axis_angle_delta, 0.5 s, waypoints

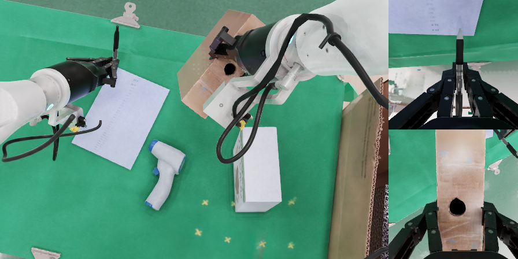R 597 -56 282, 31 33 -89, 31 85 42, 47. L 650 198 81, 64 -14 -76, 20 98 -1, 10. Camera 283 -66 895, 29 6 -95, 21 -98 0

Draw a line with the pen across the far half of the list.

right position: 0.0 0.0 0.0; gripper: 0.1
left position: 0.1 0.0 -0.3; rotation: 0.35 -0.94 0.03 0.9; gripper: 0.0
